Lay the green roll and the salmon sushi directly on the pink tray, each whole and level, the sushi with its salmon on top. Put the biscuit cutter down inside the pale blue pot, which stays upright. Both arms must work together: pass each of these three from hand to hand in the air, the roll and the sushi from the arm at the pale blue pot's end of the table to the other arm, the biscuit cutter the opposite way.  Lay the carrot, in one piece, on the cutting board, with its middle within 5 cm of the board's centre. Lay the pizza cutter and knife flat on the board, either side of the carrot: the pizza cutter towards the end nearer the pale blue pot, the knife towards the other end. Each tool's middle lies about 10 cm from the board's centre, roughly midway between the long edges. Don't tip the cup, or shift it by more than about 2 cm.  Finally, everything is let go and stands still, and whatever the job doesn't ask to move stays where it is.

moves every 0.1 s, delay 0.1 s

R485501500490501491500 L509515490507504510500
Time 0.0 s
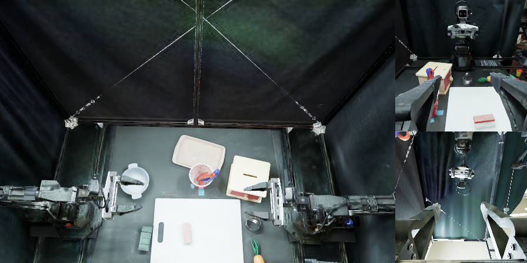C564 R548732302400499505495500400063 L466733304600491499498494400063

R470502500480501483500 L519529481514507519500
R461502499474502478500 L523536473519511524500
R459501499472504478500 L521535470521513524500
R461502499472506478500 L516535471522514523500
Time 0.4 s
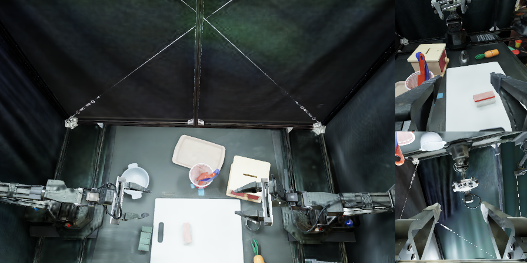C564 R538736301402522504491478403063 L471745299598516491489508401063

R462503500474508477500 L513534471522515522500
R465505500476509477500 L509533472522516521500
R466505499477510477500 L507532473522517520500
R469507499478512477500 L503531474521518520500
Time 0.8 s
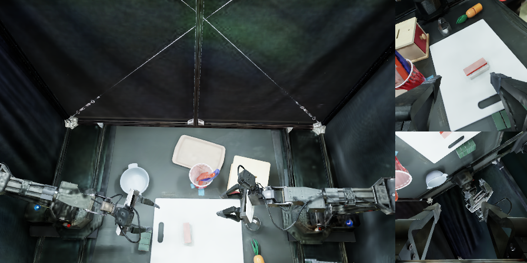C564 R526741300414552500471452417063 L474760290586548482466528410063

R471507498478513477500 L500530475520518519500
R473508498480514477500 L496529477520518519500
R475509497481515477500 L494528478520519518500
R478509497482516476500 L492526479520520518500
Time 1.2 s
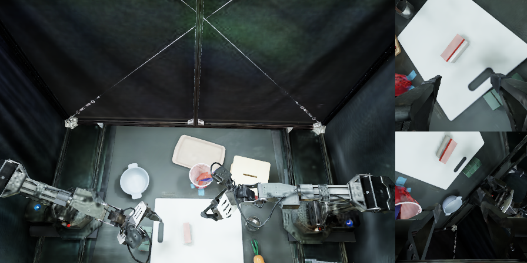C564 R517748299432573495446446436063 L473772284568571480442535426063

R480510496482517476500 L492524481520521517500
R483510498484518476500 L490522482520521517500
R484509498486518475500 L488521483519522517500
R487509497488518475500 L487518485519522517500
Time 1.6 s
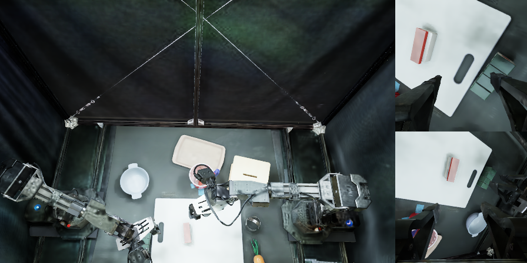C564 R510757296462592488415460466063 L468784277540591488415531457063

R489509498489518474500 L486517487519522517500
R493509499491519474500 L485515488518522517500
R495509500493519473500 L485513489518522518500
R497500501496512484500 L485510490518522518500
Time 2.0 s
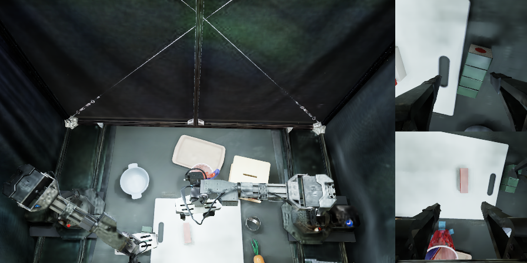C564 R508766294493598481401492492063 L462792274515599503402515487063

R498492503498505495500 L484509491518522518500
R498486504 L491502493511515510500
R498485504500501503500 L498497495504507503500
R497485505500501504500 L503493496
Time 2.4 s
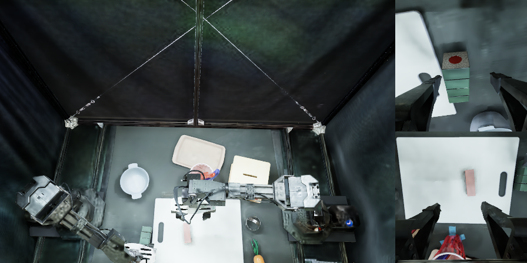C564 R508768293504598478400504499063 L457797272497598519401495509063

R498486505500501503500 L504493497
R499488503500501503500 L505492497
R499489502 L504493497
R500491500 L503494498
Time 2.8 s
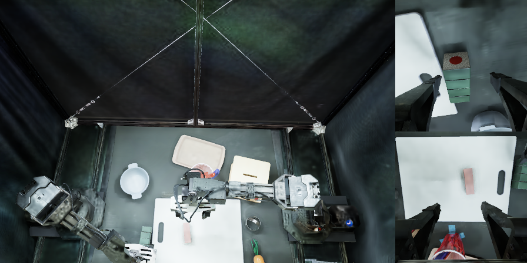C564 R507767294502598478400503500063 L458797272497598520401495510063

R500494500 L502495498
R499497500 L502496499
L501497499
hold
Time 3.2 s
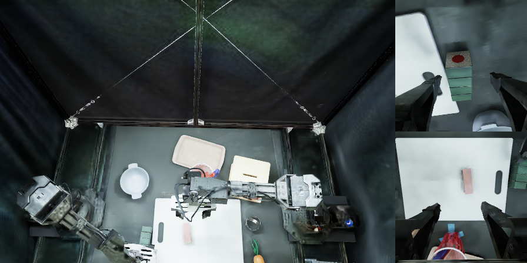C564 R507765294501598478400501500063 L458796271498598519401496511063

hold
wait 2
L504511503500498500500
L509523507500497499500
L506528508
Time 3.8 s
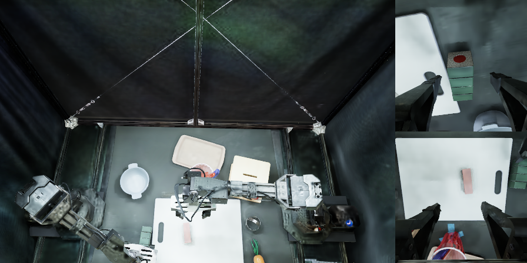C564 R507765294501598478400501500063 L459795271499598519401497511063

L502527510501497501500
L497518508501498502500
L496512507501498502500
L495508506501498502494
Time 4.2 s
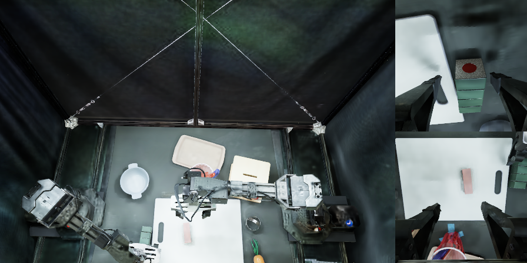C564 R507765294501598478400501500063 L462802272501598517401499510063

L495508506502498502494
L495507506502498502488
L495507506501499503488
L496505505501499502488
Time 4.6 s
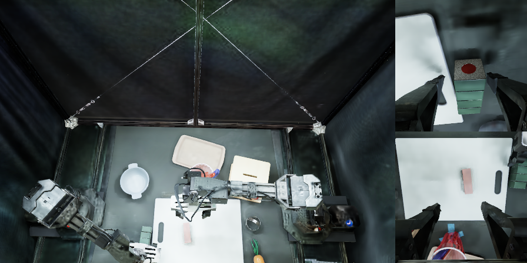C564 R507765294501598478400501500063 L461803272500598518400498509052

L497503503501499501488
L499501501500500500488
L499501500500500500488
L500500500500500500488
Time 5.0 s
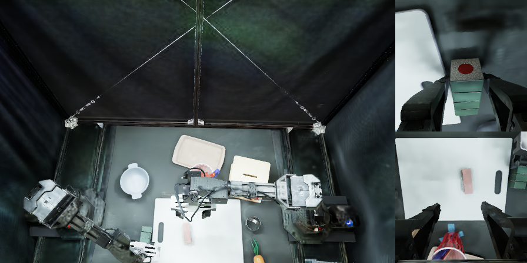C564 R507765294501598478400501500063 L460804274499598519400497508037

L500500500500500500494
L500500500500500500494
L500500499500500500494
L500500500500500500504
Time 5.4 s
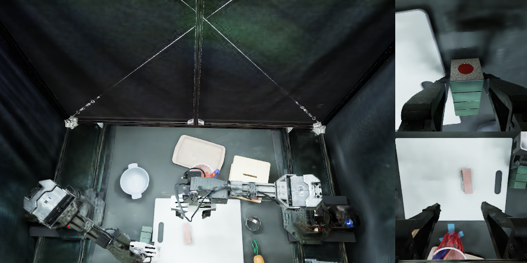C564 R507765294501598478400501500063 L460804274499598519400497508037

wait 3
L504484499
L508468498
L531457495500499499500
L553455493499498498500
L566460497499496498500
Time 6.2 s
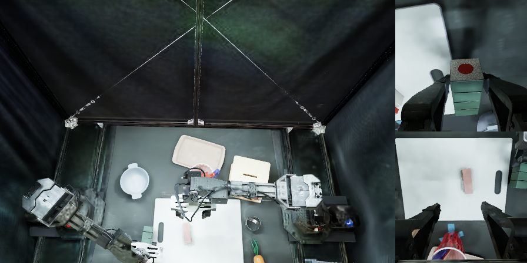C564 R507765294501598478400501500063 L465795273498598520400496508037

L570464501499496498500
L570465507499496499500
L569465511499496499500
L566465517499496499500
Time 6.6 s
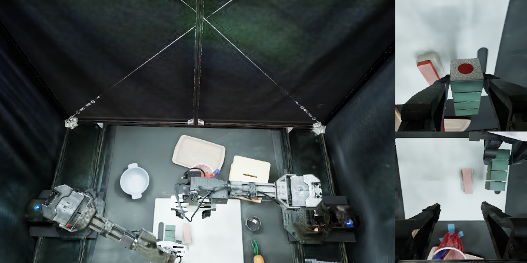C564 R507765294501598478400501500063 L488785273497598519400496504037

L563466522499496498500
L541475516499497498500
L520483507
L507490500
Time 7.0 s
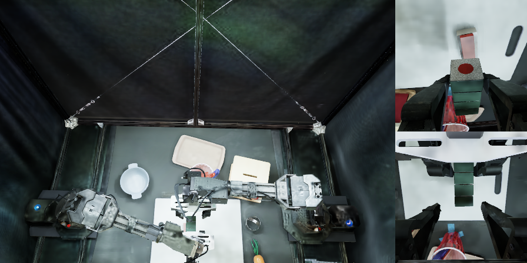C564 R507765294501598478400501500063 L506778280495598519400495499037

L504490496
L503490496499502498500
L503490496499502498500
L502492497
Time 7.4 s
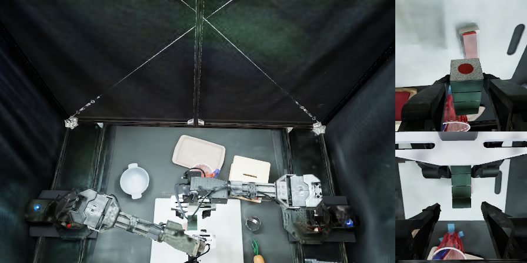C564 R507765294501598478400501500063 L507777281495598519400495499037

L501494497
L501496498
L500497499
L500497500
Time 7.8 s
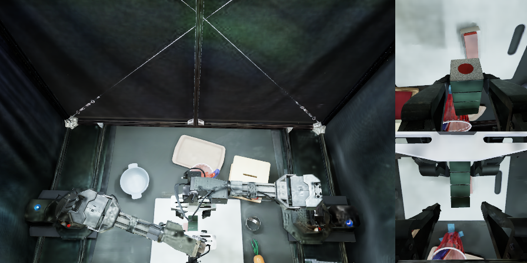C564 R507765294501598478400501500063 L507776280496598519400496500037

L500497500
L500497500
L500497500
L500498500
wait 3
R501508493
R501515486
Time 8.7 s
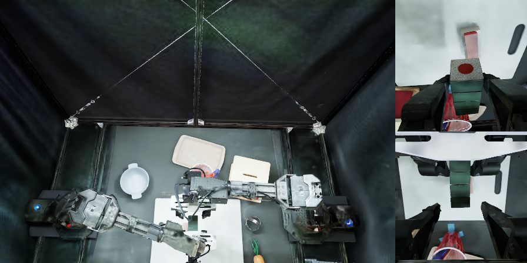C564 R507765294500598478400501501063 L507776280496598518400496500037

R502525484
R503528482
R503523487
R504519492
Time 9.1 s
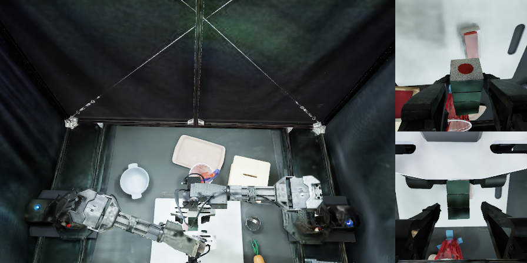C564 R506770291499598478400499501063 L507776280496598518400496500037

R504514495
R504511496
R504508496500499498494
R504508496500499498494
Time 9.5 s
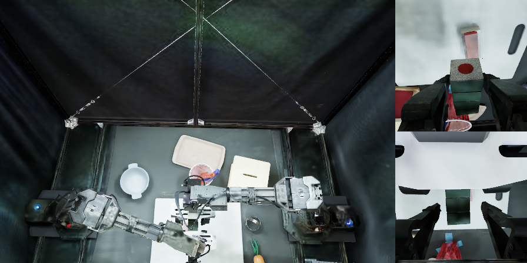C564 R506773290498598479400499501063 L507776280496598518400496500037

R504508495500499498488
R504508495500499498488
R503506497500500498488
R502505498500500498488
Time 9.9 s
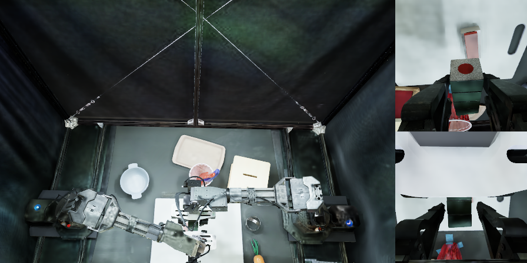C564 R507774289499598479400499501047 L507776280496598518400496500037

R501503500500500499488
R501502500500500499488
R500501500500500500488
R500501500500500500488
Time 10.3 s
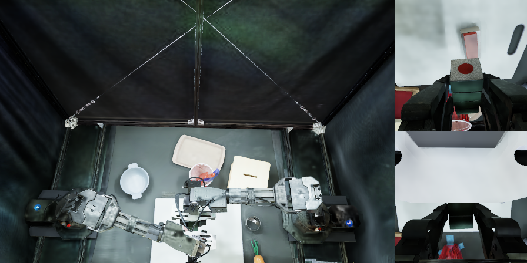C564 R507774289500598478400500501036 L507776280496598518400496500037

R500501500500500500494
R500500500500500500494
R500500500500500500494
R501501501500500500504
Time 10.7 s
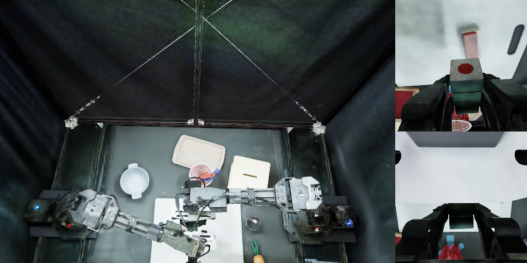C564 R507775289500598478400500501036 L507776280496598518400496500037

hold
hold
hold
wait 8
L500499501500500500523
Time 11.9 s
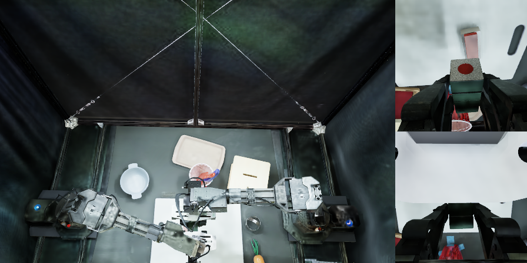C564 R507775289500598478400500501036 L507776279496598518400496500037

L500500501500500500523
L499501499500500500515
R499498500
R498498500
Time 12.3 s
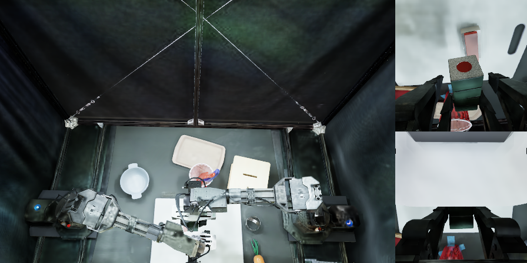C564 R508775289501598478400501501036 L507775280497598519400497500058

R498498500
R498498500
R498498520 L499486486
R497498541500501500500 L499470472
R488493561500508500500 L497501477500496500505
R480491569500513500500 L495543489500493501505
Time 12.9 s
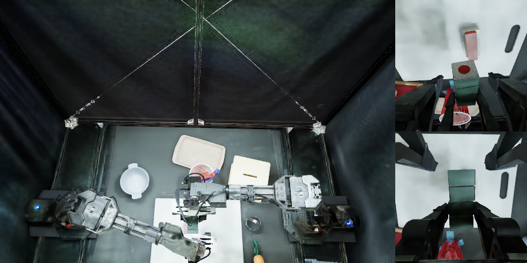C564 R507774296501598478400501501036 L507769276498598518400498499059

R479489570500515500500 L491571503500491502500
R481488569500516500500 L486578514500489502500
R486492570500517500500 L489555512501492502500
R490494571500517500500 L494529509501496502500
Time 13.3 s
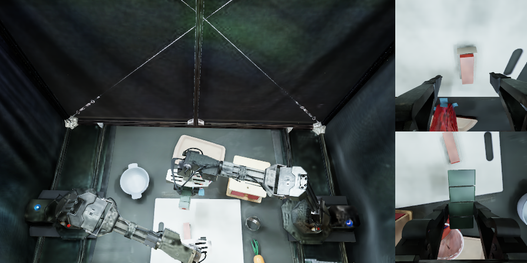C564 R501771317497598478401501516036 L504785274497598517400499491062

R496501572500517500500 L497514505
R500507572501516500500 L497511504
R505516569500516501500 L498510504
R507523567500515501500 L498510504
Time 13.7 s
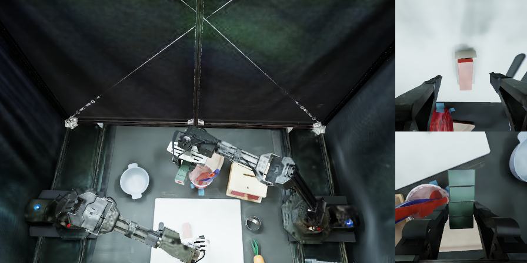C564 R500772344493598480407501537036 L503790275497598517401499488062

R510532563500514501500 L498508503
R512538558500514501500 L498506503
R515543553501513501500 L500503501
R518549549500512500500
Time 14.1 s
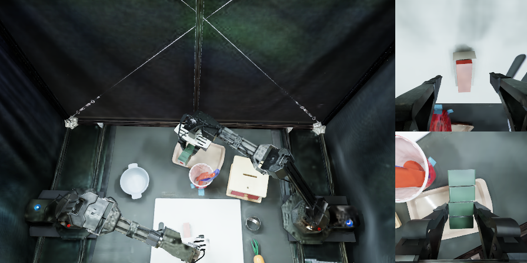C564 R503781363490598481414501551036 L503791276495598518401497487062

R513534530500507499500
R507517513500503499500
R502505502
R499504497
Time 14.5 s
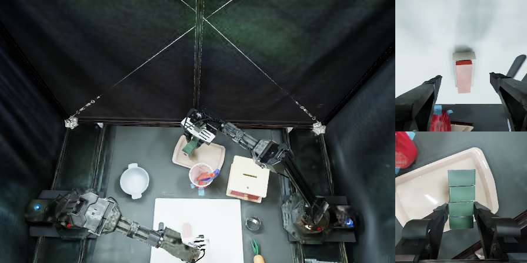C564 R508792376488598483420500560036 L502792276495598518401497487062

R500504497
R500503497
R500501498
hold
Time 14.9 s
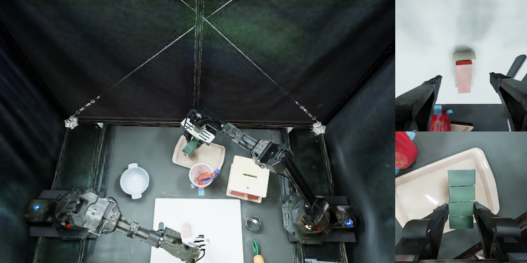C564 R508793376488598483420501560036 L502792276495598518401497487062

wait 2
R499513498 L500509502
R499525498500501500500 L500519506500502500500
R499527497 L498527507
R499519498 L496530509501502502500
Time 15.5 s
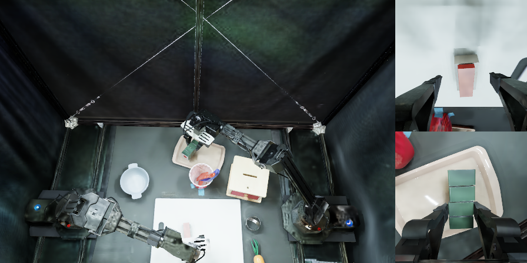C564 R508798375488598483420501560036 L503795277496598518401498488062

R499510499 L496523508
R500504500 L496517507
L496510504
L496506503
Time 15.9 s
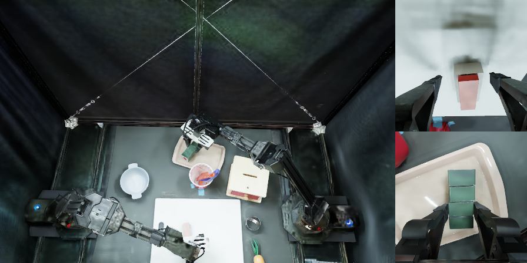C564 R507802375488598483420501560036 L503802278496598518401498488062

L496504503500501501494
L497504503500501501494
L496503503500501501488
L496502502500501502488
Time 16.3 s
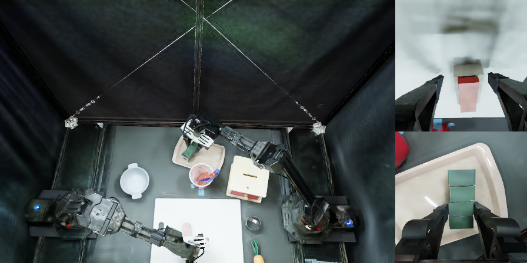C564 R507802375488598483420501560036 L503803279496598518401498488056

L497501502500501501488
L499500501500500500488
L500500500500500500488
L500499501500500500488
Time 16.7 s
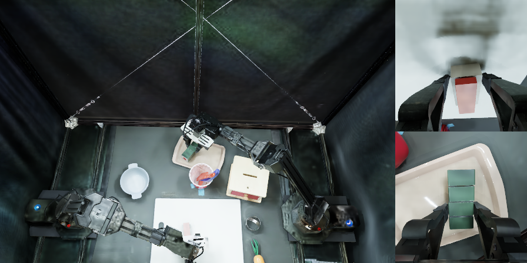C564 R507802375488598483420501560036 L502803279495598518401497489039

L501499500500500500488
L500499500500500500494
L500500500500500500494
L500500500500500500494
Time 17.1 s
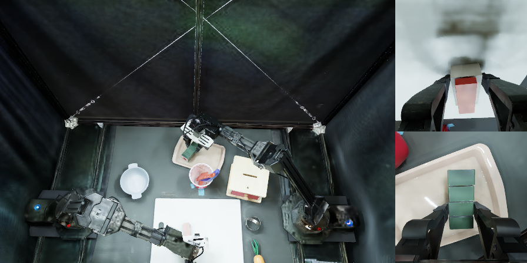C564 R507802375488598483420501560036 L502803279495598518401497489037

L500499500500500500504
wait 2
R500500500500500500523 L501485500
R501500501500500500523 L502470500
R501480501500500500515 L508452500500503499500
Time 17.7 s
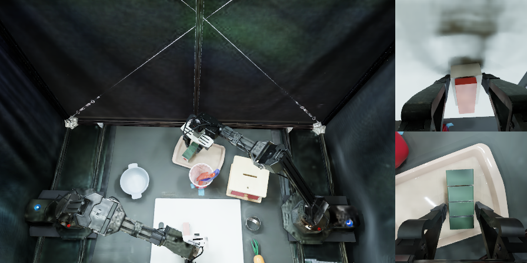C564 R507802375488598483420501560049 L501802280493598519401495489037

R502460503 L513440501499506498500
R498440491501496501505 L515433503499508497500
R493427478502493503505 L515432504499508497500
R488426460502490504500 L510452503499505497500
